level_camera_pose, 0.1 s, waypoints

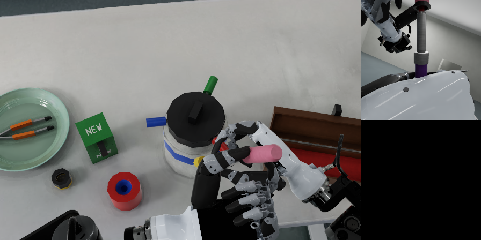R 52 631 265, -93 -25 -26, -15 -39 91, 17, tips -26 119 184, -32 163 205, -38 125 157, -59 130 148, -79 136 140. L 93 508 221, 38 -59 71, 92 34 -22, 18, tips 10 118 196, 12 172 202, 23 127 151, 45 133 145, 66 138 140. Camera 888, 0 88 47, 100 0 0
R513658316407475474485461591017t500500500i500500500m500500500r500500500l500500500 L523627305538441571592534478018t500500500i500500500m500500500r500500500l500500500

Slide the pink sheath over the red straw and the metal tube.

R513658316407475475485462591000 L523630306539441571592534478000
